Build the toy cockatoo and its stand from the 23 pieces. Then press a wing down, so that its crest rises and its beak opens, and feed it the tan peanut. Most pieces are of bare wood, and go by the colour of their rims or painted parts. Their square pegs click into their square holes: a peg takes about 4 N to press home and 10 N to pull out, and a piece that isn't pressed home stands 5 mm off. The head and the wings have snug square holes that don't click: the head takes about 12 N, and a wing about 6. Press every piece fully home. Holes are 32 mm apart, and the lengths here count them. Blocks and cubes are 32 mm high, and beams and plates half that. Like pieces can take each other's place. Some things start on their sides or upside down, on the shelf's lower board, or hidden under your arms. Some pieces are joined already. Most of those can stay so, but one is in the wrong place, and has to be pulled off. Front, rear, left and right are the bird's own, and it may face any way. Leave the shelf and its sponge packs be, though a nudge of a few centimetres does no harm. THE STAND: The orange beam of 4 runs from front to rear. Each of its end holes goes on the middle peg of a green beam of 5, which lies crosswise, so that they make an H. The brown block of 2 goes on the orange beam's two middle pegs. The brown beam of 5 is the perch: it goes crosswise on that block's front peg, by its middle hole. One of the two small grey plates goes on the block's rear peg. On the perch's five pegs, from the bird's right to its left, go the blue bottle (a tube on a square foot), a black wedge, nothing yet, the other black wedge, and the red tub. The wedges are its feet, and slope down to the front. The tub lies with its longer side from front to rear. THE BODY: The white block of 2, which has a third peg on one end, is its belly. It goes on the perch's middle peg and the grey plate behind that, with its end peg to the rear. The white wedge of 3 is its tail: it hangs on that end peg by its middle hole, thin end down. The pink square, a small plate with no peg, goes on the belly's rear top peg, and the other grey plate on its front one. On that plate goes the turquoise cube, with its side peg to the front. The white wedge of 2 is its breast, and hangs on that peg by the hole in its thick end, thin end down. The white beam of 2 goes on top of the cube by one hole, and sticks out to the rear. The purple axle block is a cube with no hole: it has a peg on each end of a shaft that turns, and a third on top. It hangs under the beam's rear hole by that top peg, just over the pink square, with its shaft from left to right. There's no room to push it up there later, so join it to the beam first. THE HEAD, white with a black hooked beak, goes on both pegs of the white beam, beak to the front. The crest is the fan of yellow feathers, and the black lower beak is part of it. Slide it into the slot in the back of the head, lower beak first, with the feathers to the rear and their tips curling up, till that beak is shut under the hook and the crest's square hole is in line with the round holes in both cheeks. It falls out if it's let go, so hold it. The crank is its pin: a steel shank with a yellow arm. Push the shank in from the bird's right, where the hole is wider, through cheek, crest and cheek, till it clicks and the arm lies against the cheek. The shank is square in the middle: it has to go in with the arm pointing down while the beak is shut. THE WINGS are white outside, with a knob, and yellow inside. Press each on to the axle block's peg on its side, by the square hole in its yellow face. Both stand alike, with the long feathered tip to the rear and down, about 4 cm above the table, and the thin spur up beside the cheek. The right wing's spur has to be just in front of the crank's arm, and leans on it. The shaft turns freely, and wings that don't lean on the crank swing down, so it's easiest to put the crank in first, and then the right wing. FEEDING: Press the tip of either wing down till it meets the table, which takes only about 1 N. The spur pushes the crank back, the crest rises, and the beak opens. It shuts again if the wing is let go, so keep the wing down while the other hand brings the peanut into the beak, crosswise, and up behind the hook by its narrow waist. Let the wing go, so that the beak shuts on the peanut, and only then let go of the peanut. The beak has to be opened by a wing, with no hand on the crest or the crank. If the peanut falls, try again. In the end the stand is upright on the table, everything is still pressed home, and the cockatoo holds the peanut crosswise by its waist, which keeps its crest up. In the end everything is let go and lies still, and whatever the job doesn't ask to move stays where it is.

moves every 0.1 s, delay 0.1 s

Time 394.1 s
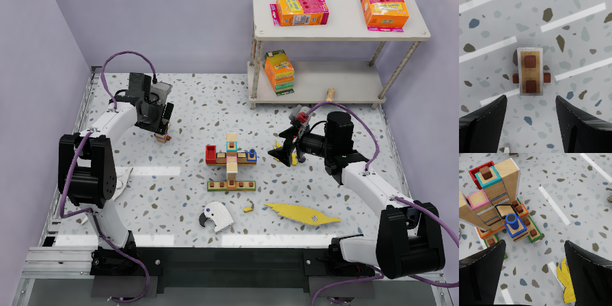C560 R531698374417530548550502586069 L441720401516586548594501466059

R502487504507500501500
R502487504507500501500
R502487504507500501500
R502488504507500501500
R501490503506499501500
R500494501504499500500
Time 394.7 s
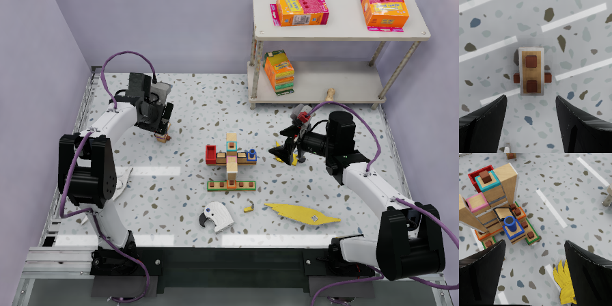C560 R532695375417528549551499586069 L441720401516586548594502467059

hold
hold
hold
L501507501
